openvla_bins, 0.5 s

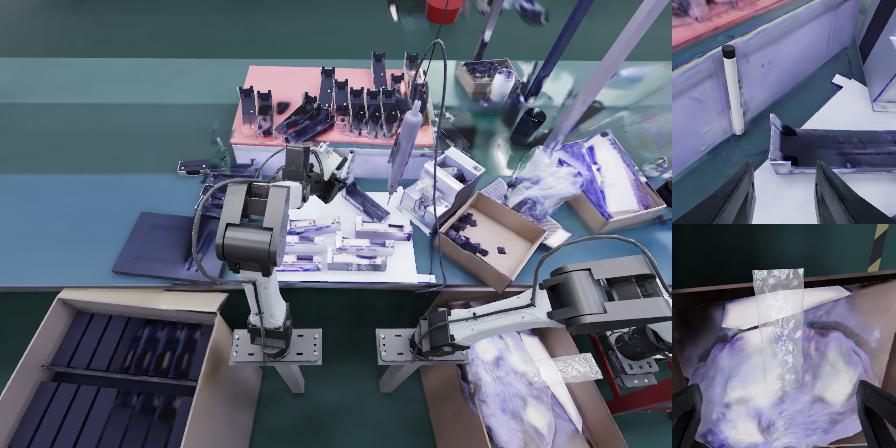R 635 308 804, 11 53 84, 9 84 -54, 98. L 6 -121 954, 60 -19 77, 70 60 -40, 39. Camera 843, 1 -54 -84

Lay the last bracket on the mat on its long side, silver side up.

128 128 128 128 128 128 254 128 128 128 127 128 128 103
